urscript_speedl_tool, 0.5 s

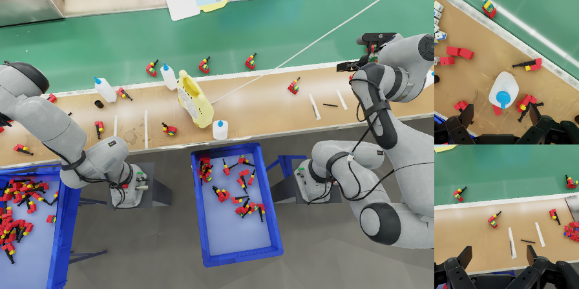R 538 769 583, -2 88 48, 100 1 3, 89. L -1026 960 563, 0 100 0, 75 0 66, 90. Camera 1179, 0 95 32, 100 0 0

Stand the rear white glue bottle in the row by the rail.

speedl(in_tool([0.000, 0.000, 0.000, 0.00, 0.00, 0.00]), a=5) # right
rq_move(1) # right
speedl(in_tool([-0.004, 0.001, -0.001, -0.01, -0.01, 0.00]), a=5) # left
rq_move(0) # left
